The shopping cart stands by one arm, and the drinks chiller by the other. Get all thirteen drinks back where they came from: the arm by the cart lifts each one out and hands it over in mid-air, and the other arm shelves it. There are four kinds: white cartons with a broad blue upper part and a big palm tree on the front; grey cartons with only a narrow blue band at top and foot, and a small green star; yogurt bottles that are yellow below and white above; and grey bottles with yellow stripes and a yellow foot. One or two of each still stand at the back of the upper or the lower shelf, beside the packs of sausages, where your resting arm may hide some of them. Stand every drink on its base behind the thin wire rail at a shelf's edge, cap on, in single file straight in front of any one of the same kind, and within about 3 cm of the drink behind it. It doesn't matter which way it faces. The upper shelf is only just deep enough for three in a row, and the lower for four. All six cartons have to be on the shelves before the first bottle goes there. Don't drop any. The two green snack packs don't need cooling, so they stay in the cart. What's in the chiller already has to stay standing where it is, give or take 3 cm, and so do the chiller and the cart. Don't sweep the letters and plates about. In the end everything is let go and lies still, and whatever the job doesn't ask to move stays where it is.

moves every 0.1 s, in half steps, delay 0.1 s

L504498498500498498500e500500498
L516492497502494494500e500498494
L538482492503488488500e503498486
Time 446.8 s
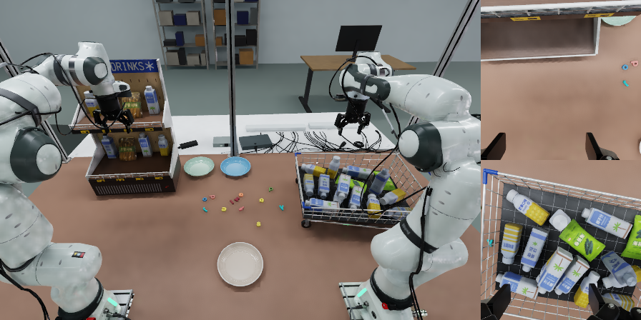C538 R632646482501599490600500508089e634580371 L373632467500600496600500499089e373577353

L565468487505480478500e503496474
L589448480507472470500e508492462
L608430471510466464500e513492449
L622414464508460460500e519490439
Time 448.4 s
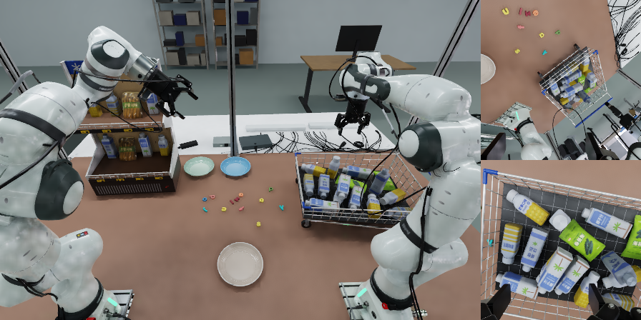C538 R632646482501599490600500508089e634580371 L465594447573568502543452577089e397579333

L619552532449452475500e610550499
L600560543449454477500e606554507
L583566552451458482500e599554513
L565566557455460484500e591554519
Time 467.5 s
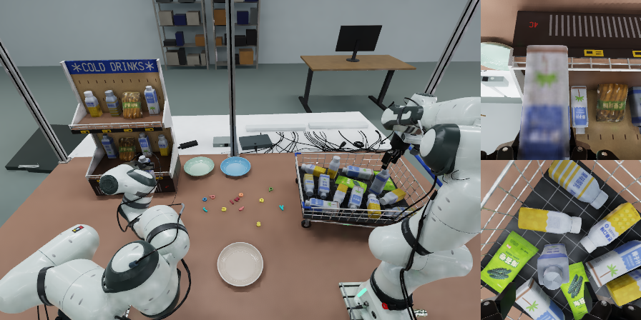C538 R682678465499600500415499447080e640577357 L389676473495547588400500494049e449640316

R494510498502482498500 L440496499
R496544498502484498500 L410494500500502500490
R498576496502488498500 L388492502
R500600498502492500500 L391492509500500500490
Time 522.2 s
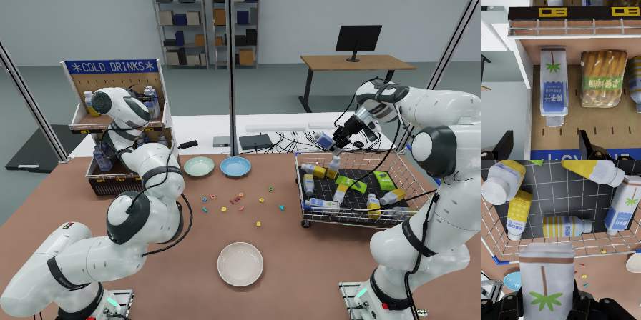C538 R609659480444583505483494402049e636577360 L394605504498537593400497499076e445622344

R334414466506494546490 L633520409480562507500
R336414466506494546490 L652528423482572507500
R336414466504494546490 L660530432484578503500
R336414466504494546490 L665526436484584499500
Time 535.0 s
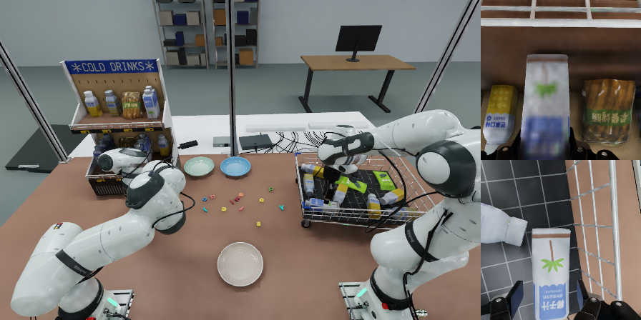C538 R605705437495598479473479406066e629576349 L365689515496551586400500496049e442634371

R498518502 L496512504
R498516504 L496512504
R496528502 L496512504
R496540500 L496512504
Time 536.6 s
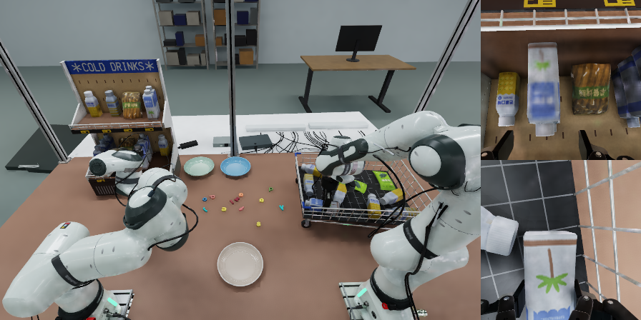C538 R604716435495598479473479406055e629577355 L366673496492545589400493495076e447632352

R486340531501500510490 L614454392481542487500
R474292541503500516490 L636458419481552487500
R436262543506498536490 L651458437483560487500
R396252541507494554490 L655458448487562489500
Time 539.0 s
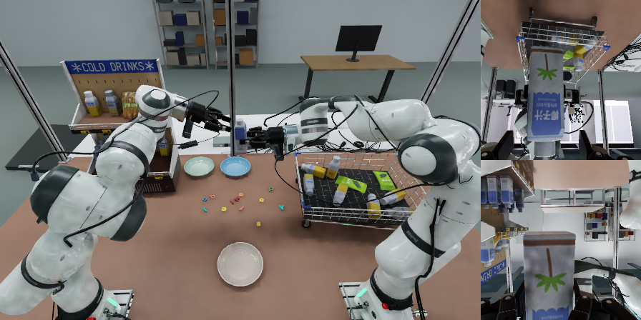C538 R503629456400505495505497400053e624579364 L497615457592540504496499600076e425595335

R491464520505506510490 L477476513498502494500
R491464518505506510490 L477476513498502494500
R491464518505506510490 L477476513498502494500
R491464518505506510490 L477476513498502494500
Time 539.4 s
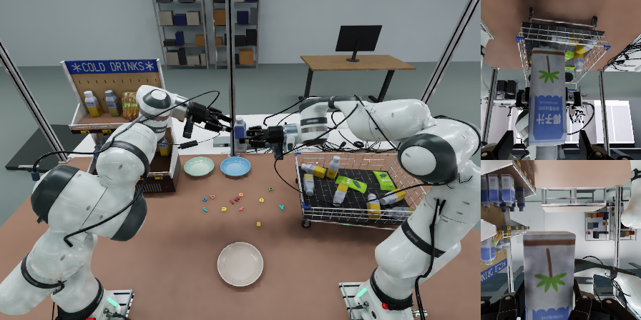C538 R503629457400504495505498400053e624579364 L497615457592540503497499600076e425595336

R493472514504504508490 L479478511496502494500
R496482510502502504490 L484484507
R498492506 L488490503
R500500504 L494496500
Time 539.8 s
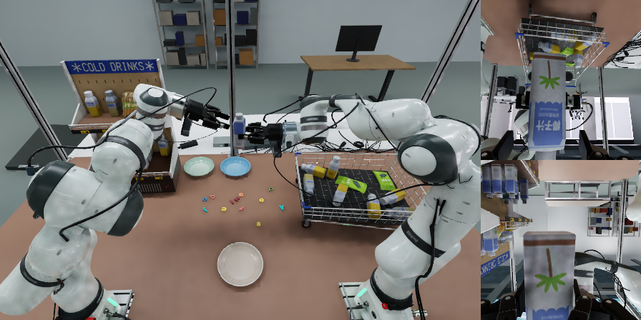C538 R502624458400501497503500400053e624579364 L495612459593537503497500600076e423593338

hold
R502504502 L502504498
L504506500
L502506500
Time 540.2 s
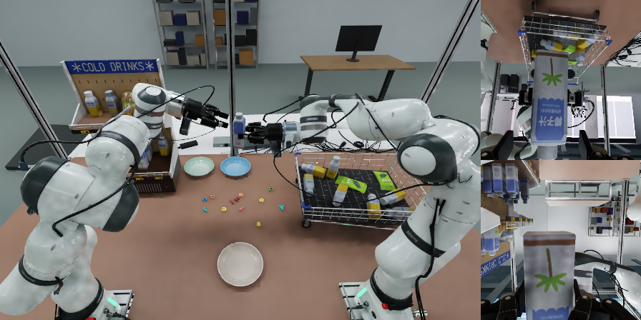C538 R502625459400501498502500400053e624579364 L495611459593536501498501600076e420591339

L500506502
L500504502
L500504502
L500504502
L500504500
L500504500
L500504500
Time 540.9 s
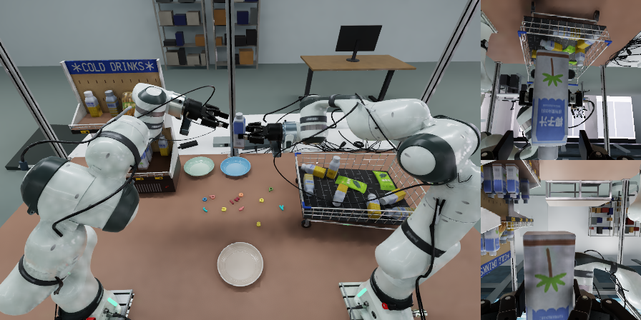C538 R502625459400500498502500400053e624579364 L495611459593537501498501600076e420591339

hold
hold
hold
hold
hold
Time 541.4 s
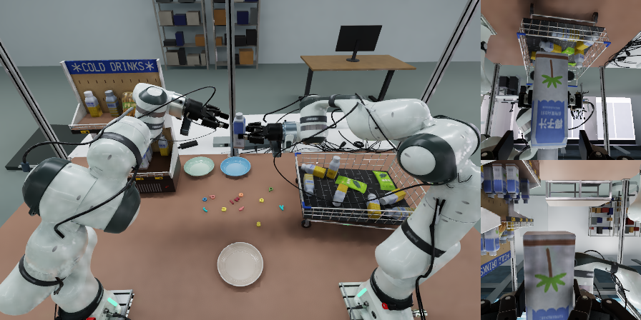C538 R502625459400500498502500400053e624579364 L495612459593538502498500600076e421592338

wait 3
L510504499500502500500
L522506499
L554518501502506500500
L584526504502510500500
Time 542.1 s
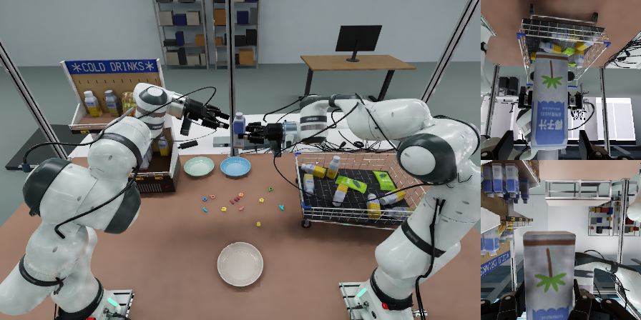C538 R502625459400500497503500400052e624579364 L496613458592538502498500600076e422592338

L584522508504508500500
L569512515504506498500
L541498518504502496500
L523488519504500494500
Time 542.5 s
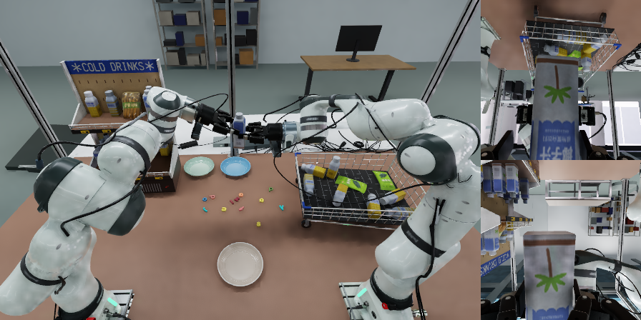C538 R502625459400500497503500400052e624579364 L506618457591540498502501600076e424594340

L513482519502500494500
L511480517502500492500
L511480515502500492460
L513480515502500492460
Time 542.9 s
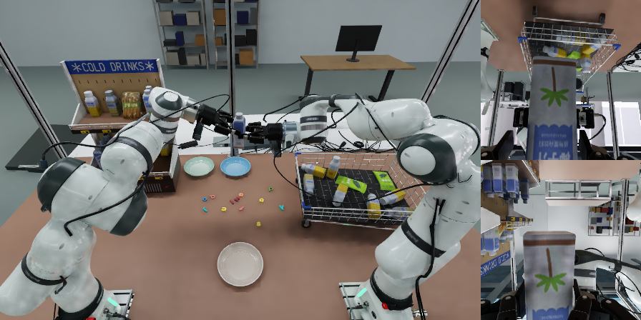C538 R502625459400500497503500400052e624579364 L507619458591540498502500600075e424595341

L511486511502502496460
L508490506502502498460
L508492500502502498460
R496502496 L506492496502502498460
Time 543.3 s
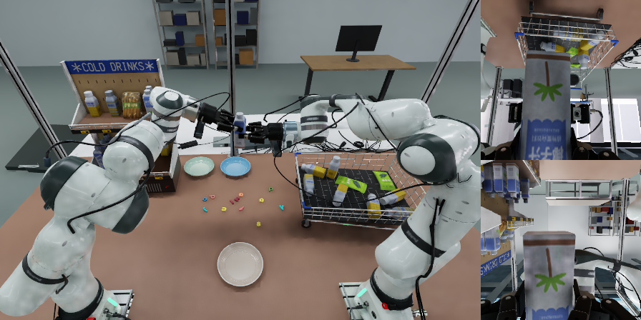C538 R502624459400500498502500400052e624579364 L508617460592539499501500600051e425595342

R494502494500500500528 L504492496502502498460
R494502494500500500528 L504494496
R496502494500500500528 L502494496
R498504496500500500522 L500494496
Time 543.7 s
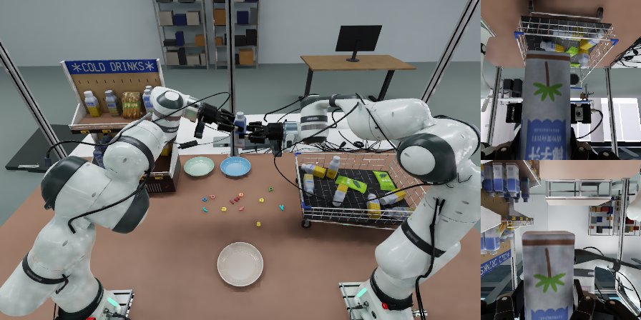C538 R502624459400500497503500400064e624579364 L508617460592538499502499600051e425595342

R518506501500502500509 L478494499
R536506506 L456494500
R574506508 L412494504498498500490
R610510507500502496500 L376498504496494502490
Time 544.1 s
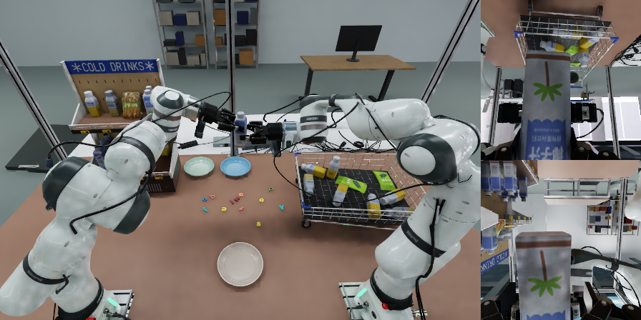C538 R502624458400499496504500400080e624579364 L507616460592538499502498600051e425595342

R644522511497502486500 L343502510494480508490
R660530512491502478500 L327506513491468512490
R663542518484504463500 L323506517489450515490
R661552522480506453500 L327510523485436519490
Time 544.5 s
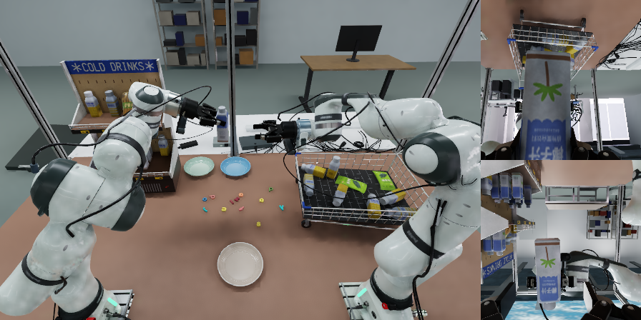C538 R520626462400505497503498400080e628578361 L487612465591540509492497600051e423594339

R655560528477508447500 L328514533485424521490
R653564532475508445500 L328518537487416521490
R650566538475510443500 L326522541489412519490
R648564543477512443500 L318524543489410517490
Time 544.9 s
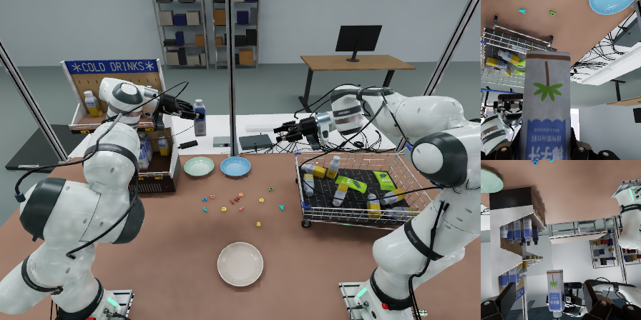C538 R543635467405531497499488401080e631577357 L463608471581545537459500591051e426596329

R648562547477514443500 L312524543491410514490
R648562549477516443500 L306522542493410512490
R648564551479516443500 L298520544496408508490
R647568555479518443500 L291518546500408506490
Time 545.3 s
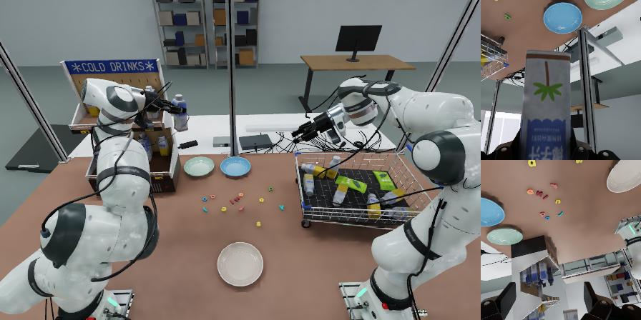C538 R565643473419558499487480403080e633577358 L441606479558548565426499567051e434606324

R649570560479518443500 L289516546502408502490
R649574564481520443500 L288514543506408500490
R649574566483522443500 L297516546508412500490
R651572566483522443500 L307514546508416498490
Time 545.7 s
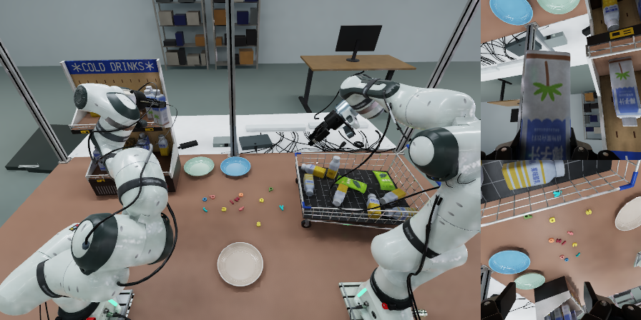C538 R587652479440580500471478407080e634578361 L416604488527544585405499531051e442616328

R651570566487524443500 L341514560506434500490
R651570568489526441500 L372512574506450500490
R651572568491526441500 L411506596504468502490
R651576568493526442500 L436498613502478500490
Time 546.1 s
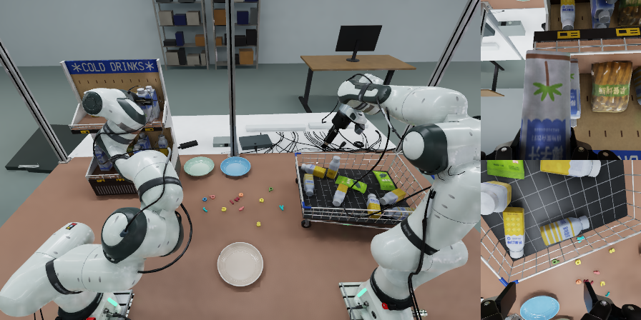C538 R609662486467594499455483412080e634579368 L398606497502541591400499503051e446624339

R637592563497524448500 L450494612502486498490
R625608558498522454500 L457488604502490498490
R592602545500516468500 L462482574504492496490
R563588531499512478500 L466478548504492496490
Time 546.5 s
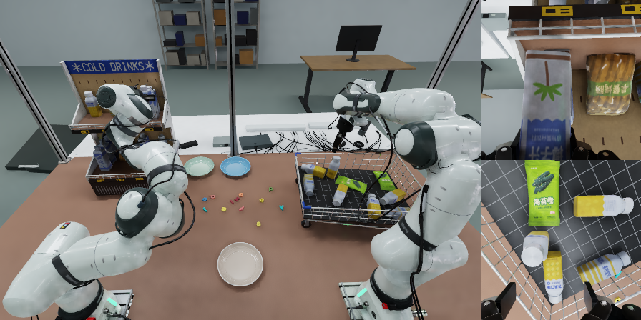C538 R628674494492600500443495418080e634582375 L394608514497541591400497498051e445626354

R539556518499508486500 L471476521504494494490
R526530509500504490500 L474476503504494494490
R518512505500502492500 L472476495504496492490
R516506503502502494500 L468478490504494494490
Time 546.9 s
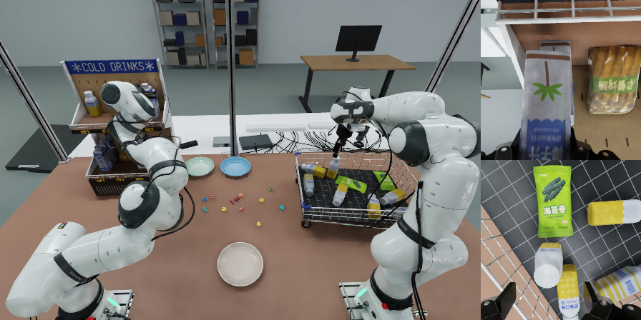C538 R633683497497600499440498420080e634584380 L394608519496541591400496497051e443626360

R516506503502502494500 L468480490504494494490
R516506503500502494500 L468480490504494494490
R512506501 L474486491502496494490
R508506498 L482494491
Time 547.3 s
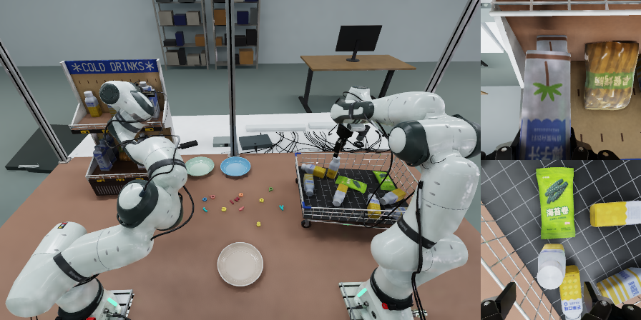C538 R634683497499600500439499420080e634584380 L392606519495539592400497496051e443625360

R504506500 L490500492
R502506500 L496506492
R500504500 L498508492
L498508494
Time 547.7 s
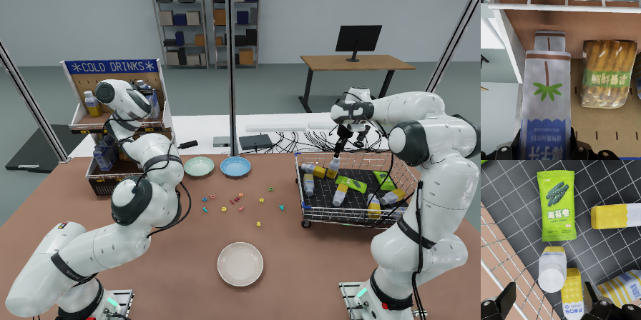C538 R634683497500600499439499421080e634584380 L390605519496539592400501495051e441622359

L496506496
L496504498
L496500500
hold
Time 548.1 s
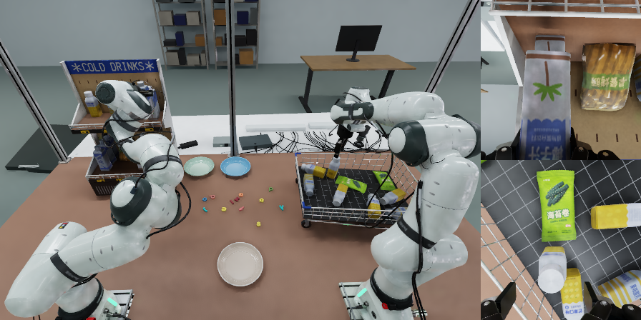C538 R634683497500600499439499421080e634584380 L390606518496540592400500495050e442621358

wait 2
R500510502 L498500500
R500522502 L498502502
R498558502 L496526502498498500490
R498590500502500500500 L496550504
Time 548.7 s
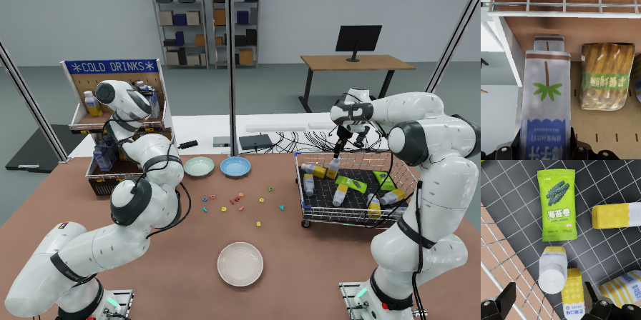C538 R634685497500600500439500421080e634585381 L390606518496540592400499495050e442621358

R498600498 L496578504
R498596496 L498594502
R500562496 L502578500
R500530496 L504558496
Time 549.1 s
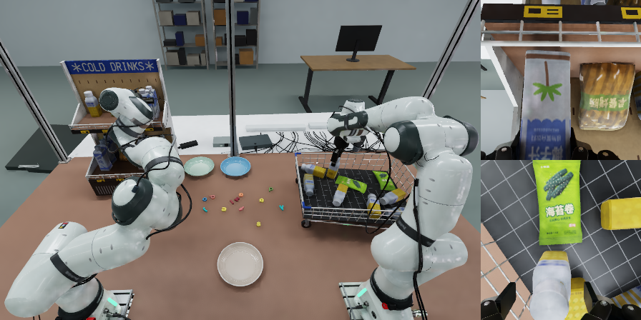C538 R634699497500600500439500421080e634587385 L389617519495543590400499495050e442623358

R500504498 L504526496
R500494496 L504512498
R500492496 L504512498
R500492496 L504512498
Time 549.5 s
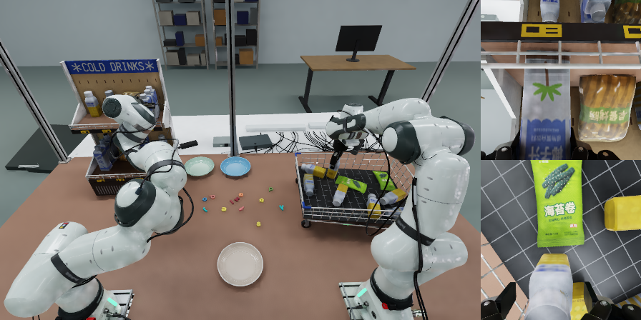C538 R634702498500600500439500421080e634588387 L389621519494542591400498494050e443624358

R498492496500500500460 L504512498
R498492496500500500460 L504512498
R498492496500500500460 L504512500500500498527
R500492496500500500460 L506510500500500498527
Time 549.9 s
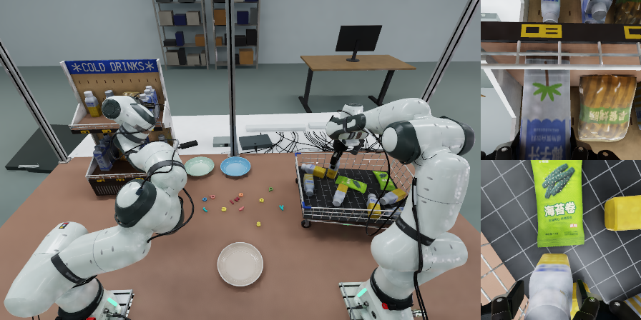C538 R634702498500600500439500421056e634588387 L389621519494541591400499494050e444625358

R500490496500500500460 L506510500498500498527
R500490496500500500460 L504508498498500498520
R500462496500500500460 L503494476498500498507
R498434496500500500460 L504482454
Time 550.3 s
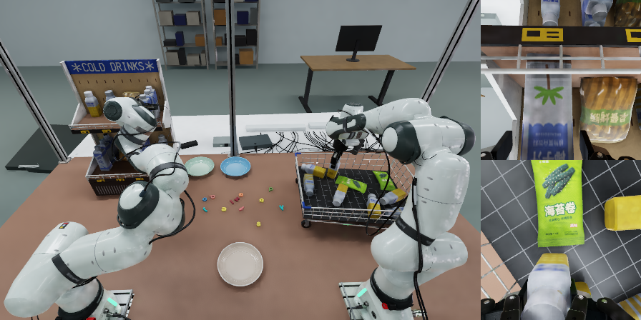C538 R634702498500600500439501421046e634587386 L389622519494540591400498494077e445627357

R492384492 L506464416
R488346491500498500490 L510452388
R461326484500490500490 L520464385
R437322475500484500490 L527480393494500498500
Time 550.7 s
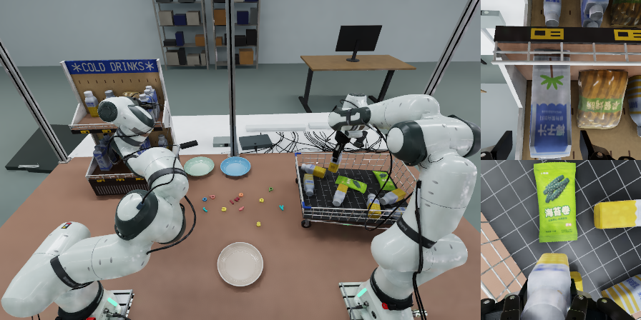C538 R633687496500600500440500420046e634584380 L391615509495538593400499495078e446627349

R404354461500476500490 L560512413498500498500
R382386454500468498490 L586534428500500500500
R370424451498464498490 L617550434504510504500
R366448449498462498490 L637554435508518506500
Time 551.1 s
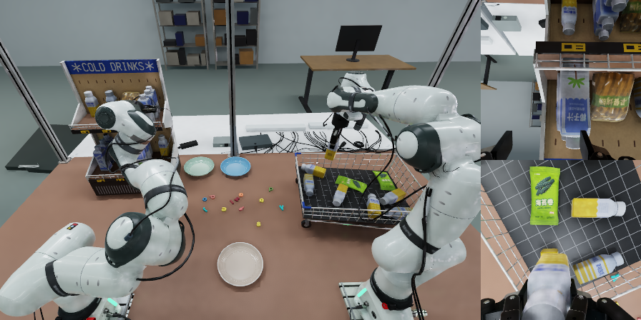C538 R619663490499600501448501414046e632580370 L403614495500536593400501499078e448628332

R370458451498462498490 L650556433510534504500
R374460452498460498490 L652556431510546506500
R376458450500460498490 L652556431508556504500e477498409
R374454450500460498490 L656558434502562504500e470476422
